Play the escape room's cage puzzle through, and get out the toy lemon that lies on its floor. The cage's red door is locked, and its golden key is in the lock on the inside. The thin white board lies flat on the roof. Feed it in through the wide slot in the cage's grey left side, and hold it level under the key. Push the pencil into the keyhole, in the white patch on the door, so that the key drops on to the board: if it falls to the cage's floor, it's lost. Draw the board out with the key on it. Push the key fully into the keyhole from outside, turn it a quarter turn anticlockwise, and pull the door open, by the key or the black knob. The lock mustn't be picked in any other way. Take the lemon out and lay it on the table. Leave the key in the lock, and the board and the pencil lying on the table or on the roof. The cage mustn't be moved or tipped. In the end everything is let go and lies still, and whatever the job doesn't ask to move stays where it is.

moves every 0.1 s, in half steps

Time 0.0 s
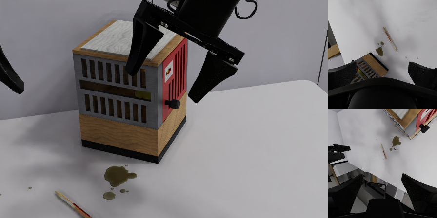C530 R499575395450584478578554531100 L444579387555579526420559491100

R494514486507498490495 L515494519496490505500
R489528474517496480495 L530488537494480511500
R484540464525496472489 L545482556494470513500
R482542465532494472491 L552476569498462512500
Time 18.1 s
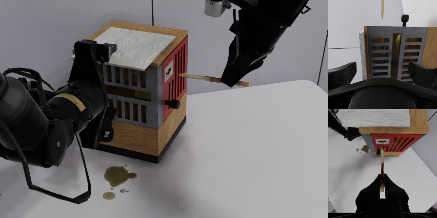C530 R524588425458589517536499593006 L478587426532511594497599489101

L505428510523500493500
L505430510523500493500
L505436510521500494500
L504448508516500495500
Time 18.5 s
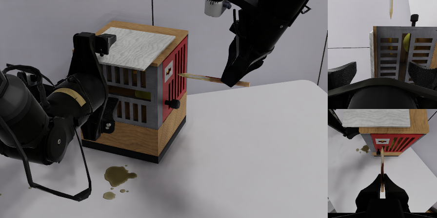C530 R524588425458589517536499593006 L479582427532504595500600496101

L503464505511500497500
L501482503
L501496503
hold
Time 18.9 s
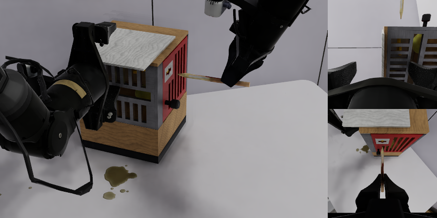C530 R524588425458589517536499593006 L479578428532500595501600500101

hold
hold
hold
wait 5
L500504500497500501460
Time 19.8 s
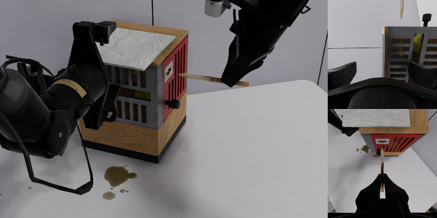C530 R524588425458589517536499593006 L479578428532500595501600500093

L500502500497500501460
L500504500498500499460
L500502500500500500460
L500500500500500500460
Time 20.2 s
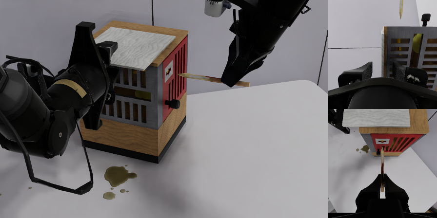C530 R524588425458589517536499593006 L479578428532500595500600500030

L500502500500500500463
L500500500500500500479
hold
hold
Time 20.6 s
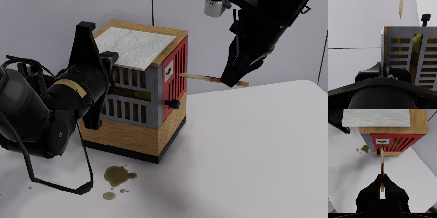C530 R524588425458589517536499593006 L479578428532500595500600500004

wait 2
L496492486
L491484474503500499498
L481486448
L472486428503500499498
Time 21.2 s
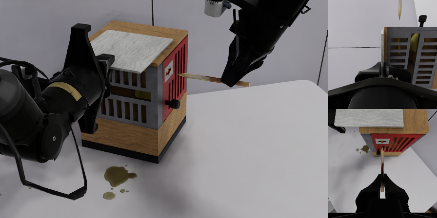C530 R524588425458589517536499593006 L477578423532501595500600499004

L473486433
L470486430500500500498
L467484427
L467484431498500499498
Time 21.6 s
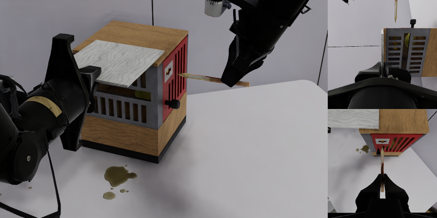C530 R524588425458589517536499593006 L474577411533504594499600497004

L463488430497498501498
L460490427496498501498
L464494436496498501498
L472516462491498501498
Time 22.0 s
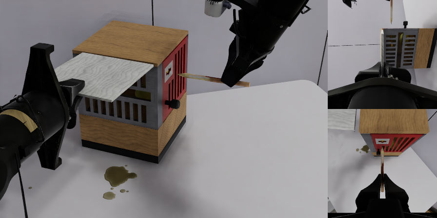C530 R524588425458589517536499593006 L470577400533508594497600492004

L480534483491498503498
L485542495491498503498
L486546498489498503498
L488540498491498501498
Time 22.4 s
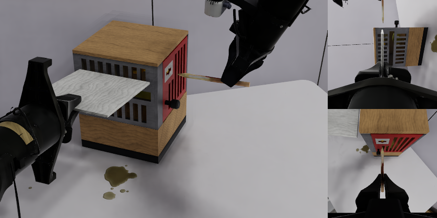C530 R524588425458589517536499593006 L468582399533514594495599488004

L491530501494498500498
L492524506
L494518511
L496514513498498499498
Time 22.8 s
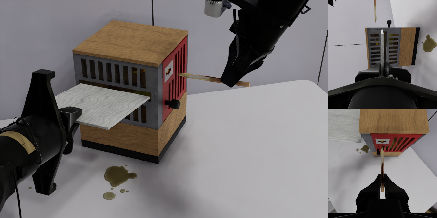C530 R524588425458589517536499593006 L468587399533517593493598484004

L495508515
L495510515
L494510511
L494508506
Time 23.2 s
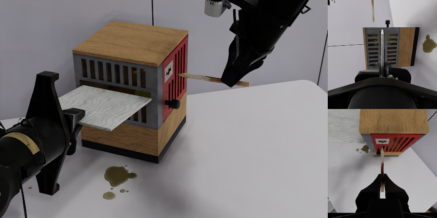C530 R524588425458589517536499593006 L469589401533518593493598484004

L492502504
L492498504
L492498504
L492498504
L492498504
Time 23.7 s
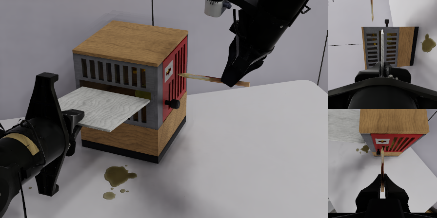C530 R524588425458589517536499593006 L468589401532518593493598483004

L495496503
L497496501
hold
hold
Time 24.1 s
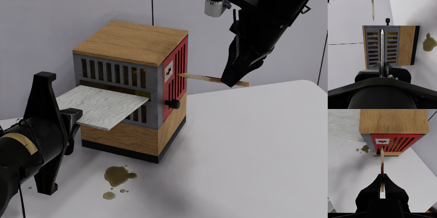C530 R524588425458589517536499593006 L468589402532517593494598484004

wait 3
R497500501499500502494 L499500502
R494498505501500504494 L496502505
R494498505 L497502503
R490498505
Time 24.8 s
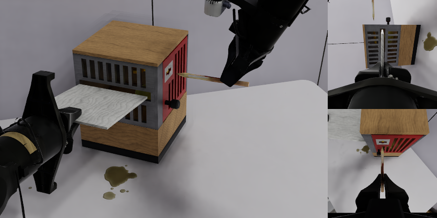C530 R524588425458589517536499593006 L468589402532517593494599484004

R491498503 L503504509500498500498
R491500503 L507506519
R491502503 L513510533504498499498
R489504503 L516514543
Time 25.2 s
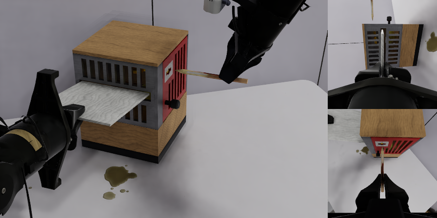C530 R523587426457588518535498593006 L469590406532515594495599486004

R491506501 L520516550507500498498
R494508500 L524514556507500498498
R496510501 L526512558509500497498
R496510501 L526510557509500497498
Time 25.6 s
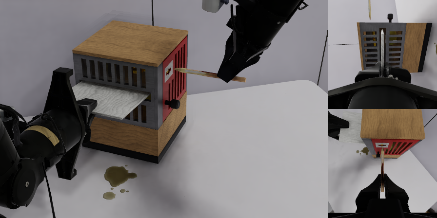C530 R523587427457588518535498594006 L472592416532511594496599490004

R496510499 L519508540505500497498
R496508499 L517504533505498497498
R496504499 L516504530505498497498
L516504530505498497498
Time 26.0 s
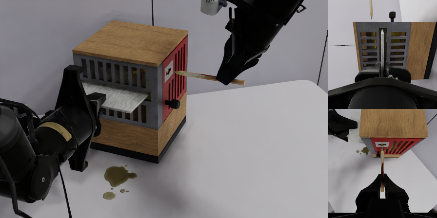C530 R522588426457589517536499593006 L474593422532506595498600494004

L512504523
L511502518503500499498
L510502516503500499498
L510502516503500499498
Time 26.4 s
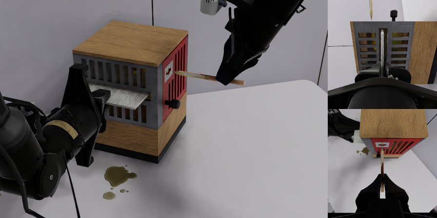C530 R522588426457589517536499593006 L476593425532504595498600497004

L510502516503498499498
L510502516503498497498
L508502513
L506502506
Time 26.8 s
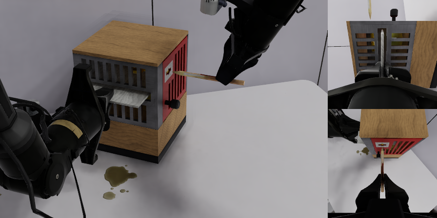C530 R522588426457589517536499593006 L477594428532502595499600498004

L506498502
L504498499
hold
L504498499
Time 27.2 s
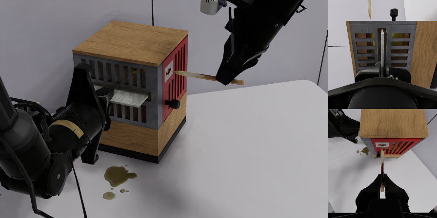C530 R522588426457589517536499593006 L477594428531502595499600498004

L504498499
hold
hold
hold
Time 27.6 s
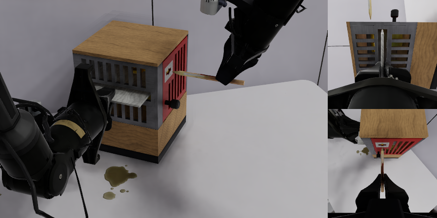C530 R522588426457589517536499593006 L477594428531502595500600498004

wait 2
R497500501
R497500503
R495500503
R495502503
R493502502
